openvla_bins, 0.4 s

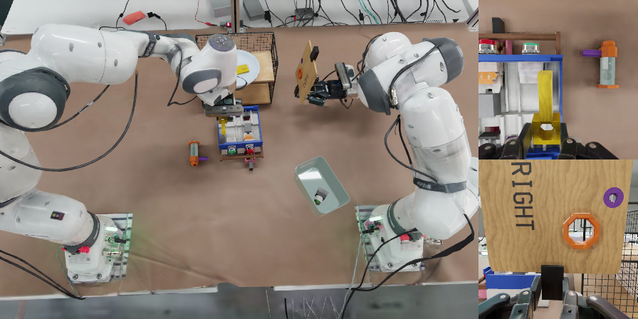R 235 -264 1118, -100 6 -2, -7 -91 40, 26. L -62 -160 1062, -4 43 90, -99 7 -8, 32. Camera 1055, -1 -40 -91

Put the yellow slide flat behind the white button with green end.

128 128 128 128 128 128 0 128 132 136 129 129 129 0
